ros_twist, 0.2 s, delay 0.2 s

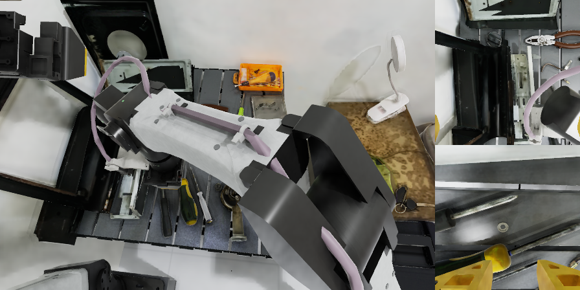R 241 149 55, 5 5 -100, 100 6 6, 29. L 281 281 322, 48 2 -88, 2 -100 -1, 94. Camera 55 2 558, 46 10 -88, 11 -99 -6

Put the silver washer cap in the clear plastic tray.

right_twist: {linear: {x: -0.001, y: -0.001, z: -0.002}, angular: {x: -0.01, y: -0.01, z: 0.01}}
right_gripper: {position: 0.028}
left_twist: {linear: {x: 0.000, y: 0.000, z: 0.000}, angular: {x: 0.00, y: 0.00, z: 0.00}}
left_gripper: {position: 0.094}
